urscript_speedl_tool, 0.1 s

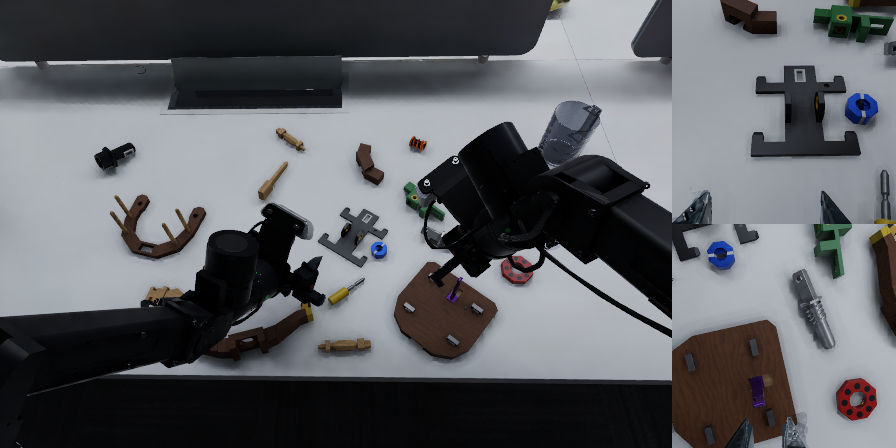R 159 550 317, -10 93 36, 80 -14 59, 17. L -69 644 363, 49 52 70, 82 0 -58, 51. Camera 707, -2 84 54, 100 3 0

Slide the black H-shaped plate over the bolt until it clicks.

speedl(in_tool([0.021, 0.014, -0.005, 0.09, 0.08, 0.48]), a=5) # right
rq_move(206) # right
speedl(in_tool([-0.006, 0.065, 0.137, 0.00, 0.00, 0.00]), a=5) # left
rq_move(108) # left
